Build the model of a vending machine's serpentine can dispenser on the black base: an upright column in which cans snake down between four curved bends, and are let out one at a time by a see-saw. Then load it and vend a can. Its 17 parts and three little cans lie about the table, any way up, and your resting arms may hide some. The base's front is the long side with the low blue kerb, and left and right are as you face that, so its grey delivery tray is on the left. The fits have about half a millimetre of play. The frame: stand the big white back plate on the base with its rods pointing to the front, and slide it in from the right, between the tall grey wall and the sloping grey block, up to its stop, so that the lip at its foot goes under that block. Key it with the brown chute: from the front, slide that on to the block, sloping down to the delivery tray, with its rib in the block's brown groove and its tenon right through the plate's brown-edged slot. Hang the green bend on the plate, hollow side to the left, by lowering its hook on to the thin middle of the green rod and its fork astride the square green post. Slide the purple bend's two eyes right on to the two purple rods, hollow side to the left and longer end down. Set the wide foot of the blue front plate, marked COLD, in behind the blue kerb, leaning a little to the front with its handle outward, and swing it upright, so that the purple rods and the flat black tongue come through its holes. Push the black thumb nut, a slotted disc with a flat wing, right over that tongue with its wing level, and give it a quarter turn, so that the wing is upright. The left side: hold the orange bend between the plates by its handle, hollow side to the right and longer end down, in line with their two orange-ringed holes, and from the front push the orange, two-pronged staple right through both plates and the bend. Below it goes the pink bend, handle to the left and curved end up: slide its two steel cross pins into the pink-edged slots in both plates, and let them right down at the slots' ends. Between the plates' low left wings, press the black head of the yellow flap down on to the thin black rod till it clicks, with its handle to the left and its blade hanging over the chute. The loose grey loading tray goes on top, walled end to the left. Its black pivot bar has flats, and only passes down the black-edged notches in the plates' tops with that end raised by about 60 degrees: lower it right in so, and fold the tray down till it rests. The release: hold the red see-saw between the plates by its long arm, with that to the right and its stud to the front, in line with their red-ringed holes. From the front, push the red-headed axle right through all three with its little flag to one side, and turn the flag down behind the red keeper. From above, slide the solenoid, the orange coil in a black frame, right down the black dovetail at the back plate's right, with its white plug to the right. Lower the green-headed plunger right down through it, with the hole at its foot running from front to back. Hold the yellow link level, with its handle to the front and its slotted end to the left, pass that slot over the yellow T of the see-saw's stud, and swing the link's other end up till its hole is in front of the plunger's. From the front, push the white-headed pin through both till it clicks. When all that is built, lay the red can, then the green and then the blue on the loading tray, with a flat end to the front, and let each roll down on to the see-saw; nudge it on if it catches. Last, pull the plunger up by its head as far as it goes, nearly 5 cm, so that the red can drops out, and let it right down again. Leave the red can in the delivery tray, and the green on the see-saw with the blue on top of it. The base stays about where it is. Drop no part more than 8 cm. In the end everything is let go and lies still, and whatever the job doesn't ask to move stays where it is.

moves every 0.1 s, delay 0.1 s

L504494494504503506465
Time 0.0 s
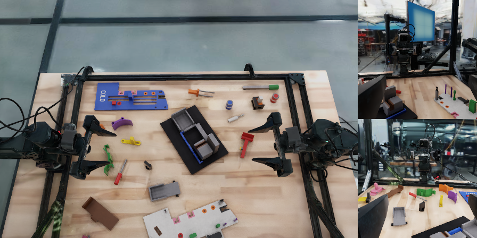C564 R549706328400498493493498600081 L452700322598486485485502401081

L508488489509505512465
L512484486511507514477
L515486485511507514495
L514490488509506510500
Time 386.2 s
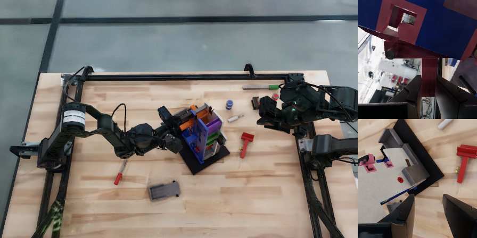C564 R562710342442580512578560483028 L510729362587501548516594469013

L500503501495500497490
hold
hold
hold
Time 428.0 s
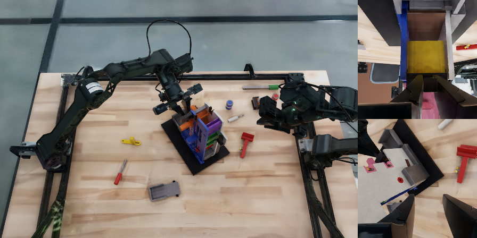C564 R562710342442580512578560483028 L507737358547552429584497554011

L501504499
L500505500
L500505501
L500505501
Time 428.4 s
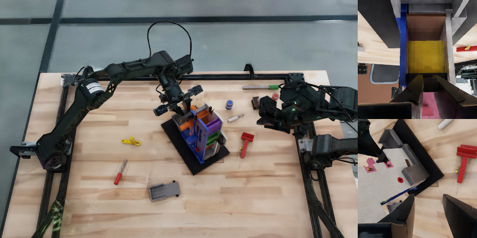C564 R562710342442580512578560483028 L507738358547552429584497554011

L500505500
L500506500
L500506500
L500503500
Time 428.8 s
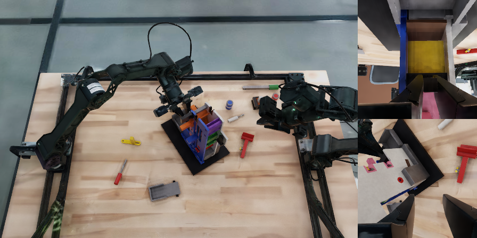C564 R562710342442580512578560483028 L507740358548552429584497554011

L499503500
hold
hold
L500500500
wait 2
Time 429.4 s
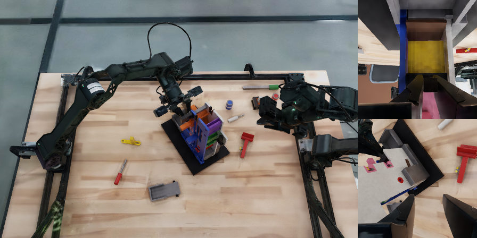C564 R562710342442580512578560483028 L507740358548551429584497554011

hold
hold
R498495500501499502540 L500501500500500500518
R495489500503498504540 L500501500500500500518
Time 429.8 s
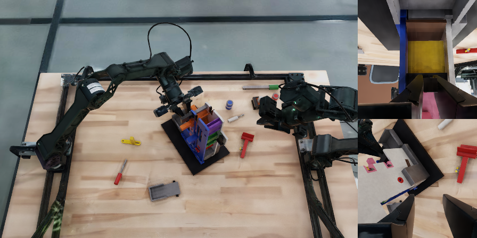C564 R562710342441580512578560483034 L507740358548551429584497554011

R493486500503497505533 L500501500500500500514
R492485500503496505513
R492485501503496505500
R494488500503497505500
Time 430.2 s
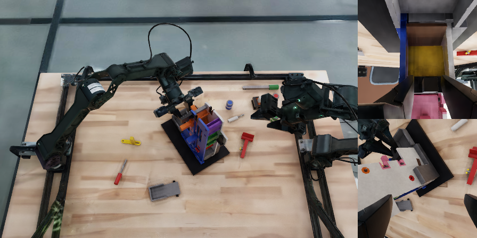C564 R560705343436576513575565489072 L507741358547552429584497554027

R494489499503497504500 L499498502
R494488499503497504500 L497497504
R493486499503496504500 L497495506
R492486499503495504500 L497496506
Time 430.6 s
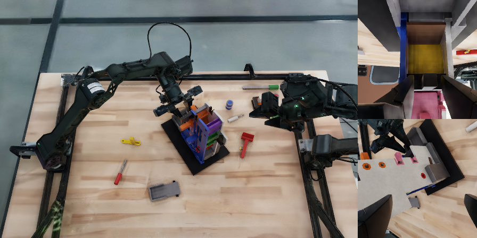C564 R557700343431571513571570495072 L507740359547552429584497554027

R492486499503495505500 L497497505
R493487499503496504500 L497497504
R488477496506493507500 L491490509501501500500
R482468493509489509500 L486481514503501500500
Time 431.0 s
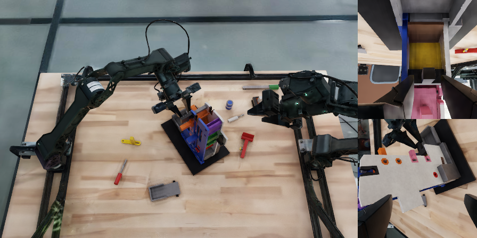C564 R554694342426566512567574502072 L505738361547552429584497554027

R478463490511486510500 L482472501510503500500
R478465488511485509500 L481468485516505500500
R478466487511486509500 L479468476519506500500
R479467486511486509500 L476470477519505500500
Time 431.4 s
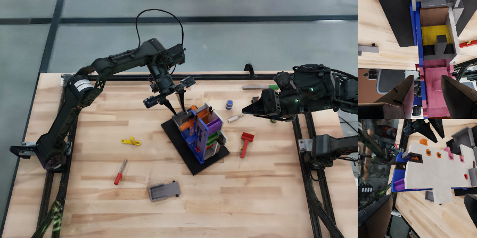C564 R545681339416555505554580525072 L498727359544562435587490548027

R480467484511486509500 L472473478519504499500
R480467483512486509500 L470474478519503499500
R485476487509490506500 L477483485514502499500
R491485492505493504500 L485490491509501499500
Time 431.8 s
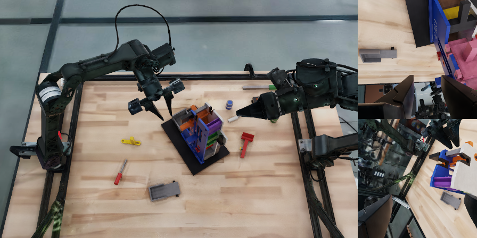C564 R537669334410544497538580546072 L487717351541577450589478539027

R494489494503495503500 L488494495506501499500
R494490493504495503500 L489493494506501499500
R494489493504495503500 L489493494507501499500
R494489494504496503500 L489494494507500499500
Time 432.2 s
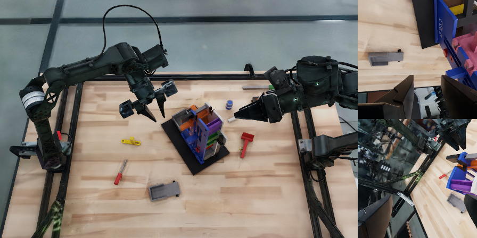C564 R534664331409540492530579553072 L482714349541581457590473536027

R494489493504496503500 L488494494507500499500
R494490493504495503500 L487495495506500499500
R494489493504495504500 L487496495506500499500
R494489492504495504500 L487496495507500499500
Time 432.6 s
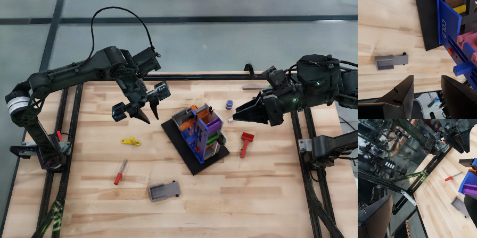C564 R532660329408537488524577559072 L478712346542584465589469533027

R494489492504496504500 L487495495507501498500
R495490493504496503500 L488495496506500498500
R495490493504496503500 L488496496506500498500
R494491492504495503500 L487498497507500499500
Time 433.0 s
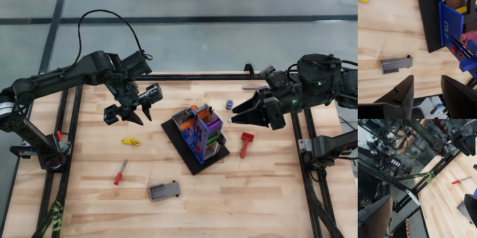C564 R529656326407533485516575564072 L473710345543586472589464529027

R494491491504495503500 L486498496507500499500
R494490491504495503500 L486497497507499498500
R495490491505495503500 L486497497506499498500
R496492492504496503500 L489498497505500498500
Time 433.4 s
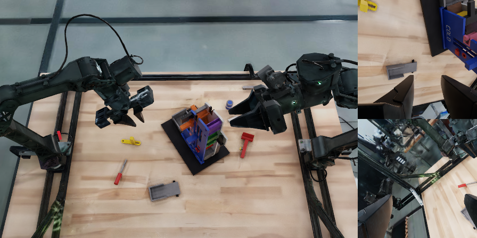C564 R527652323407530480509572569072 L467709343545587481588460526027

R495493492504496503500 L488499497506500498500
R494493491504495503500 L487499498507499498500
R494492489504495503500 L486499498507499497500
R494493489505495503500 L485500499507499497500
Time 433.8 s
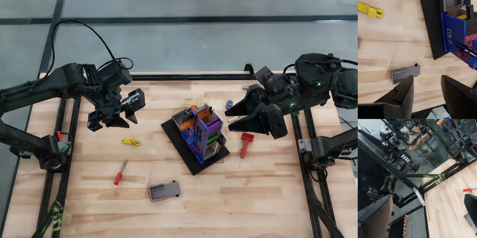C564 R524649319407528476501568573072 L462708342548587488587456523027

R494493489505495503500 L485500498506499498500
R495494493504496502500 L489499499505499498500
R494496491503496502500 L490500500505499498500
R493497489504495502500 L488501500506499497500
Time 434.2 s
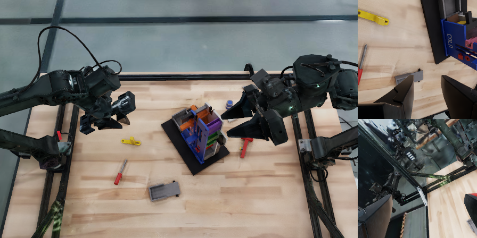C564 R522647316408526472494563577072 L457708342550586496585451520027

R492498487505494502500 L486501500507498497500
R492498487506494502500 L485502501507498497500
R492498487506495502500 L485502500507498497500
R494499492503497501500 L490501500505499498500
